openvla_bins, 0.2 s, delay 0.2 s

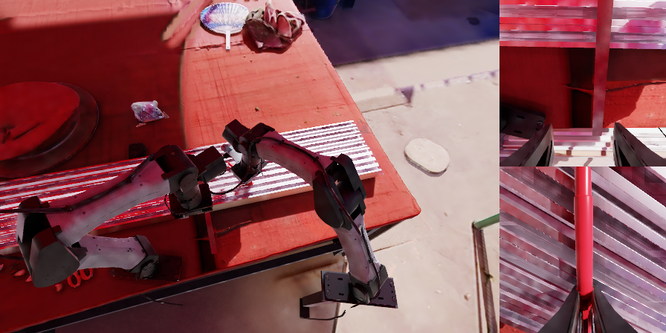R -12 37 875, -13 45 89, 71 -58 40, 11. L -150 123 722, -3 51 86, 97 -21 15, 48. Camera 839, 2 -50 -87

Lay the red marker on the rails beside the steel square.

127 128 127 128 128 128 84 128 128 128 128 128 128 127
